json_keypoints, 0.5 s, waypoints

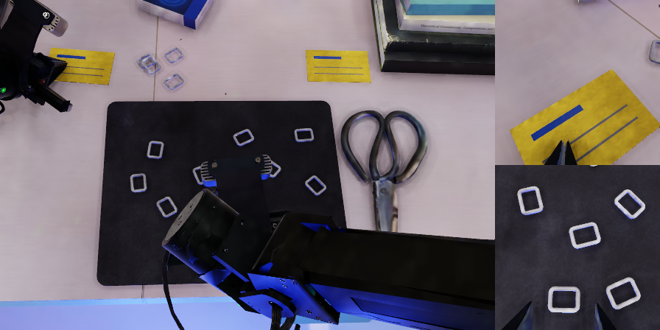R 261 -43 33, 57 4 -82, 11 -99 2, 39. L 515 193 12, 60 -49 -63, -64 -77 -1, 0. Camera 4 -7 703, 46 -7 -89, -4 -100 5
{"right": {"points": [192.5, -48.3, 131.4, 257.6, -13.9, 32.2, 264.1, -72.5, 33.6]}, "left": {"points": [442.9, 252.0, 87.2, 508.9, 185.6, 11.4, 521.6, 201.1, 11.6]}}

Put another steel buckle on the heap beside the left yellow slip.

{"right": {"points": [196.2, -46.6, 118.3, 261.2, -11.3, 19.0, 267.2, -71.3, 20.0]}, "left": {"points": [439.8, 252.3, 82.0, 504.0, 188.1, 2.9, 516.5, 203.7, 2.9]}}
